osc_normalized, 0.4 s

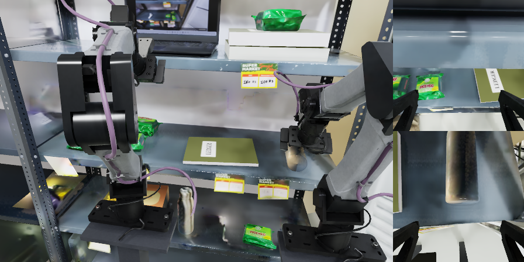R 303 -214 109, 60 -5 -80, -6 -100 2, 90. L 275 270 315, 84 -2 -55, -1 -100 2, 90. Camera -458 0 498, 90 14 -42, 16 -99 2

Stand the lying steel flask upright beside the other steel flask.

[0.115, -0.034, -0.074, 0.004, 0.035, -0.014, -1.00, 0.000, 0.000, 0.000, 0.000, 0.000, 0.000, -1.00]
